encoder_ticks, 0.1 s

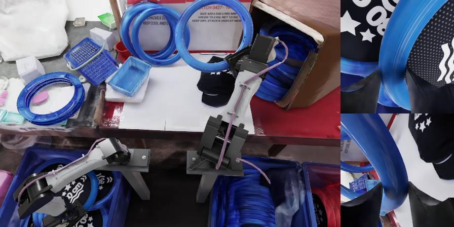R joints -24 61 59 -35 -24 45, 310 -229 263, 84 7 -54, -44 -51 -74, 37. L joints 127 175 79 15 7 -14, -167 464 -342, 2 20 -98, 64 75 16, 37. Camera -313 -55 872, 53 6 -84, 5 -100 -4
1770,2739,2718,1653,1771,2563,37,3496,4044,2951,2215,2133,1894,37

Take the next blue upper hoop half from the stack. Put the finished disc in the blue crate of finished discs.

1781,2731,2707,1675,1775,2539,0,3497,4044,2950,2216,2133,1893,62
